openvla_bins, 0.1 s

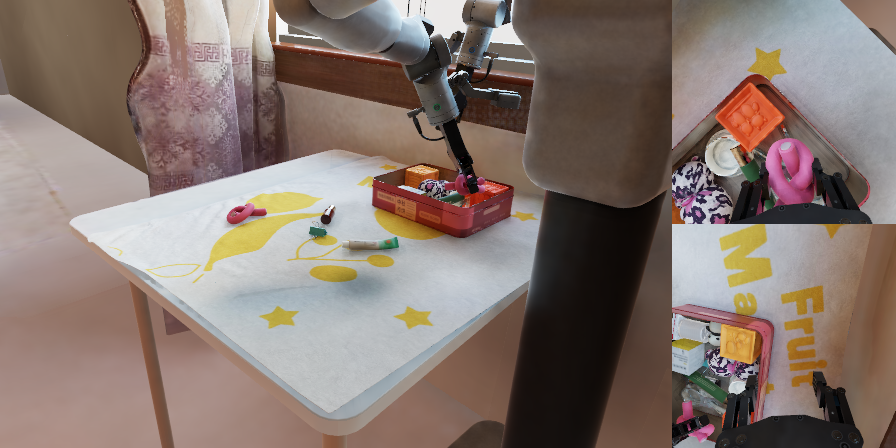R 258 -229 1136, -26 92 30, 59 -9 80, 56. L 261 -80 949, 42 83 37, 3 39 -92, 39. Camera 384, 0 -92 -40

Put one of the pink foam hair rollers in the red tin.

128 128 128 128 128 128 199 129 131 130 128 128 128 101
